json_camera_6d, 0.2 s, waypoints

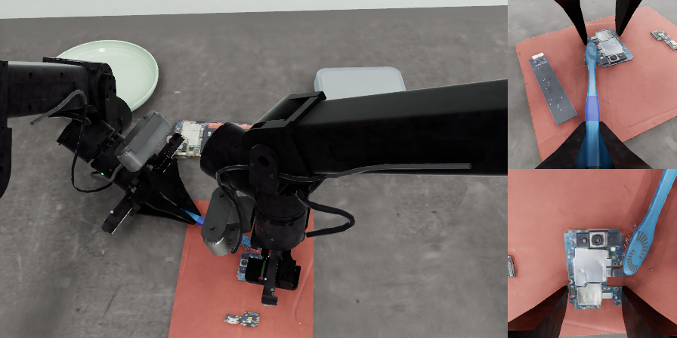R 32 125 668, 0 64 77, 20 -76 62, 42. L -88 63 710, 77 62 17, -46 72 -52, 10. Camera 612, 0 -63 -78
{"right": {"position": [0.032, 0.125, 0.668], "rotation": [-0.980, -0.151, 0.129, 0.198, -0.757, 0.623], "gripper": 0.042}, "left": {"position": [-0.088, 0.063, 0.710], "rotation": [0.440, -0.323, -0.838, -0.464, 0.717, -0.520], "gripper": 0.010}}

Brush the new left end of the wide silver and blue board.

{"right": {"position": [0.032, 0.125, 0.668], "rotation": [-0.980, -0.151, 0.129, 0.198, -0.757, 0.623], "gripper": 0.037}, "left": {"position": [-0.088, 0.063, 0.710], "rotation": [0.450, -0.324, -0.832, -0.471, 0.705, -0.530], "gripper": 0.000}}
